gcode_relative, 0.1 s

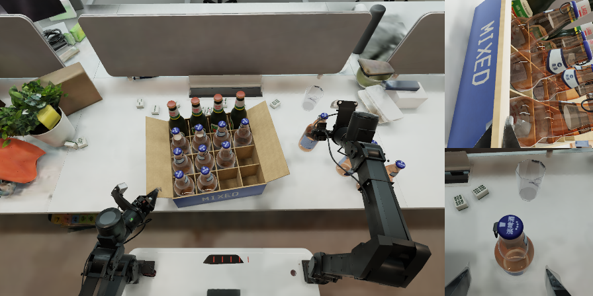R 444 -366 234, 78 -3 -62, -4 -100 0, 62. L 234 226 154, 84 -40 -37, 9 -56 82, 4. Camera -8 2 896, 48 0 -87, 0 -100 0

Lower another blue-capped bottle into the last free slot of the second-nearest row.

T1 G91 G1 X0.0 Y0.0 Z0.0 A0.0 B0.0 C-0.1 S62.1
T2 G91 G1 X0.0 Y0.0 Z0.0 A0.0 B0.0 C0.0 S0.0
